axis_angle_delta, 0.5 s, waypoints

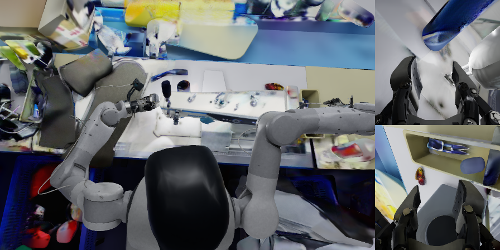R 438 -590 174, 47 0 -88, -88 1 -47, 48. L 480 139 62, 41 -87 -27, -64 -49 60, 44. Camera 30 -8 1149, 30 1 -96, 6 -100 1

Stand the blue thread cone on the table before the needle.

right position: 0.0 0.0 0.0; rotation: 0.01 0.65 0.76 0.1; gripper: 4.9
left position: 4.3 -2.5 3.1; rotation: 0.33 -0.59 -0.73 34.0; gripper: 7.7
